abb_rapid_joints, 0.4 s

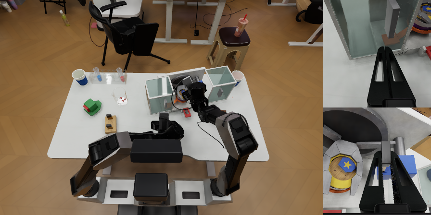R joints 24 109 -64 -20 -22 -22, 471 -191 178, 93 2 -35, 20 -86 47, 10. L joints -66 123 -80 -3 61 -36, 315 -40 139, 96 1 -27, 1 -100 -1, 0. Camera -93 -26 896, 51 -1 -86, 0 -100 1
T_ROB_R: MoveAbsJ [24.0,108.7,-63.8,-20.1,-21.9,-21.7], vmax, fine, tool0;
T_ROB_R: g_MoveTo 9.9;
T_ROB_L: MoveAbsJ [-66.4,122.9,-79.6,-2.7,61.5,-36.4], vmax, fine, tool0;
T_ROB_L: g_MoveTo 0.0;

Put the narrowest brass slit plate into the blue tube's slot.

T_ROB_R: MoveAbsJ [23.7,108.9,-63.3,-20.3,-21.8,-21.7], vmax, fine, tool0;
T_ROB_R: g_MoveTo 0.0;
